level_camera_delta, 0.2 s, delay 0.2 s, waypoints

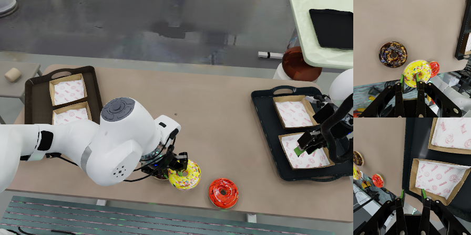R 402 720 405, -37 92 -11, 89 39 25, 53. L -8 720 328, 32 95 2, 95 -32 6, 34. Camera 804, 0 80 60, 100 0 0

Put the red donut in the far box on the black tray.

R433499476501493498501 L401500560499506500467
